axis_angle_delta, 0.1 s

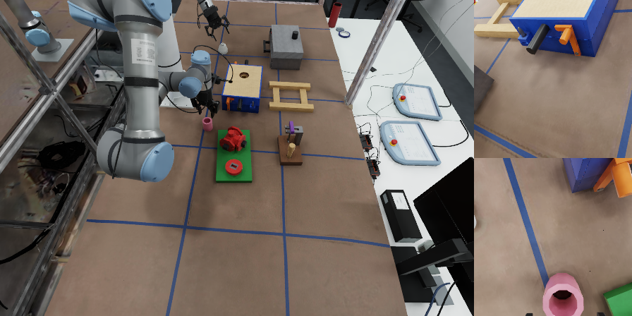R 224 -266 99, 0 0 -100, 95 -30 0, 63. L 244 372 134, 49 -38 -78, -86 -37 -36, 87. Camera 421 -1147 986, -3 58 -82, 100 6 1

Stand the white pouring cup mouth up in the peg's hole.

right position: 0.0 0.0 0.0; gripper: 6.3
left position: -2.8 4.6 -6.0; rotation: -0.74 0.10 0.67 22.4; gripper: 8.8
